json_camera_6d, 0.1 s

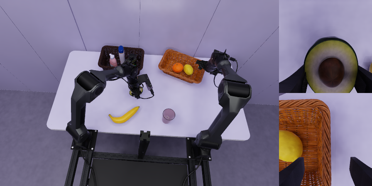R 413 -143 1020, 10 10 99, 90 42 -13, 62. L -26 -8 1010, 7 45 89, 32 83 -45, 59. Camera 953, 2 -47 -88
{"right": {"position": [0.413, -0.143, 1.020], "rotation": [0.427, -0.903, 0.046, 0.899, 0.419, -0.131], "gripper": 0.062}, "left": {"position": [-0.026, -0.008, 1.010], "rotation": [0.946, -0.311, 0.089, 0.317, 0.835, -0.451], "gripper": 0.059}}

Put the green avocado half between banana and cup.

{"right": {"position": [0.412, -0.143, 1.020], "rotation": [0.427, -0.903, 0.045, 0.899, 0.419, -0.131], "gripper": 0.062}, "left": {"position": [-0.025, -0.007, 1.008], "rotation": [0.950, -0.301, 0.085, 0.306, 0.839, -0.450], "gripper": 0.018}}
